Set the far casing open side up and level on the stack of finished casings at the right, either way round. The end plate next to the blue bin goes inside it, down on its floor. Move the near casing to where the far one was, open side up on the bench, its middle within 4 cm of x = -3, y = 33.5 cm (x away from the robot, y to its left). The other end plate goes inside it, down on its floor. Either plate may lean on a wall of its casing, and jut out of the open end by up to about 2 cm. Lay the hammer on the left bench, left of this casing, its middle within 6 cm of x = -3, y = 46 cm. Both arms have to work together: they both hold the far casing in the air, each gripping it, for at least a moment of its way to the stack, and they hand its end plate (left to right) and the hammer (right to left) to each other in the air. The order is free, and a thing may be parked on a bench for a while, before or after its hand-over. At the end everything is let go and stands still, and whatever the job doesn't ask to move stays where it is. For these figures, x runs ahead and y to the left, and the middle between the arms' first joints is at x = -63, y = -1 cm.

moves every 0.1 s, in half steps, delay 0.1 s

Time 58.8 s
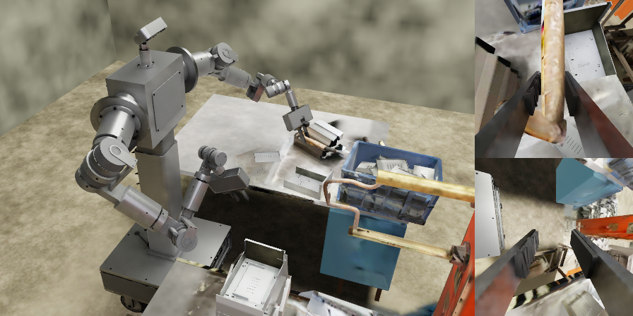C534 R505809623549587511585457469040e444796559 L588809740535587465429500429026e532767839

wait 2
L503520497e496504499
L508568493e485518499
L509620495499498503490e473530501
L498650501e463536503
L486642509503502501490e463532505
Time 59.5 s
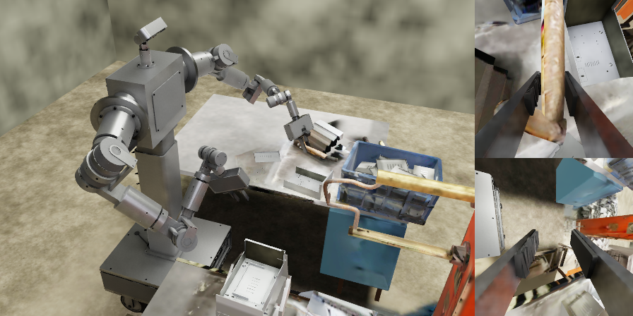C534 R505809623549587511585457469040e444796559 L591831739536586464430499429026e529771839

L483598511e474520503
L489540506e490508502
L496508501
hold
hold
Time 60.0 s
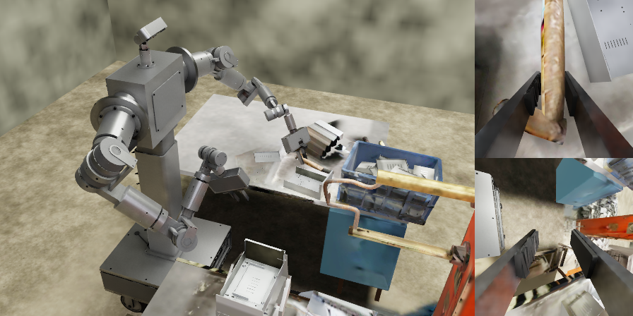C534 R505809623549587511585457469040e444796559 L588843741535587465429500429026e524775839

hold
L500512500
L500524500
L498518501
L498514501
L500518500
L500516500
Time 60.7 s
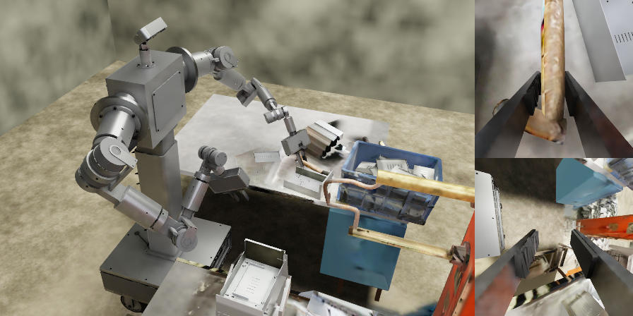C534 R505809623549587511585457469040e444796559 L588847741535587465429500429026e524776839

L500512500502500499490
L500506500502500499526
L500502500500500500526
L500500500500500500516
hold
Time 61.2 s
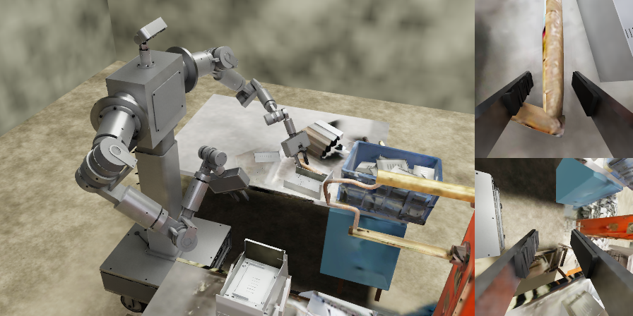C534 R505809623549587511585457469040e444796559 L589849741535587465429500429052e523777838

hold
hold
L500490500
L500478500
L500474500
L500474500
